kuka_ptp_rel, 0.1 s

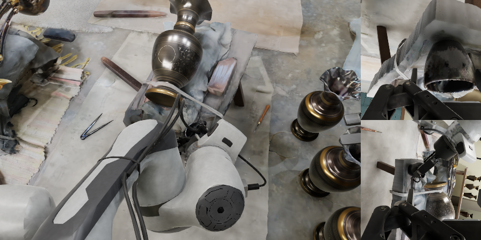R joints -12 -19 -25 -141 38 77 -51, 300 -302 470, -12 90 -42, -10 41 91, 86. L joints 16 -49 -86 -157 -10 158 -82, 321 -23 301, 68 18 -71, -31 95 -7, 78. Camera 3 -46 899, 51 11 -86, 22 -98 0

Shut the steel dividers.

R: GRIP(84.8)
L: PTP_REL {A1 -1.87, A2 -0.37, A3 1.94, A4 0.11, A5 0.22, A6 -1.65, A7 0.35}
L: GRIP(77.7)
